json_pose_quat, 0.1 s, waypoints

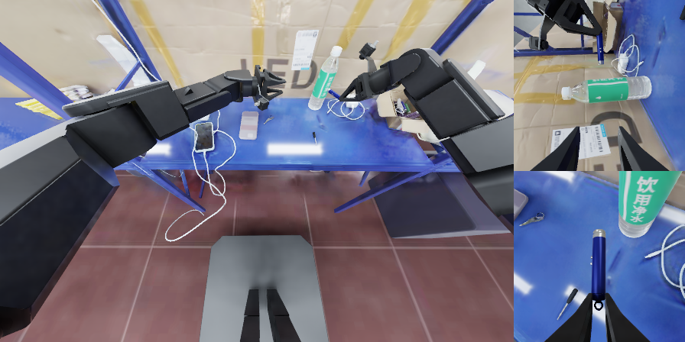R 676 -274 137, 43 43 -79, 49 -85 -19, 11. L 708 -57 158, 22 -97 -13, -3 13 -99, 33. Base. Camera 218 29 446, 49 0 -87, -1 -100 0
{"right": {"position": [0.676, -0.274, 0.137], "rotation": [0.166, -0.922, -0.217, -0.275], "gripper": 0.011}, "left": {"position": [0.708, -0.057, 0.158], "rotation": [0.075, -0.084, 0.748, -0.654], "gripper": 0.033}, "base": [0.000, 0.000, 0.000]}

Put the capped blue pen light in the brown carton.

{"right": {"position": [0.687, -0.294, 0.132], "rotation": [0.143, -0.934, -0.182, -0.272], "gripper": 0.000}, "left": {"position": [0.707, -0.059, 0.159], "rotation": [0.075, -0.084, 0.745, -0.657], "gripper": 0.034}}
